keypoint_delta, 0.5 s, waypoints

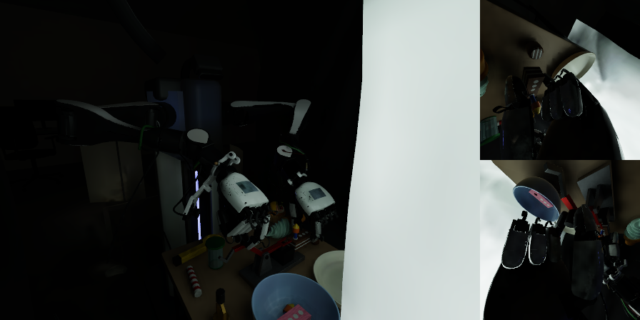R 10 291 429, 46 82 33, -59 0 81, 16, tips 49 89 59, 51 48 65, 27 74 -2, 39 71 -18, 48 69 -36. L 192 370 569, -33 91 -25, 60 -1 -80, 28, tips 33 -106 64, 36 -42 72, 25 -74 9, 40 -72 -4, 57 -69 -15. Camera 411, 0 25 97, 100 0 0

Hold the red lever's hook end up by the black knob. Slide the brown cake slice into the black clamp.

R500500500491500513510500487t500500500 L498504497483500523517500477t500500500
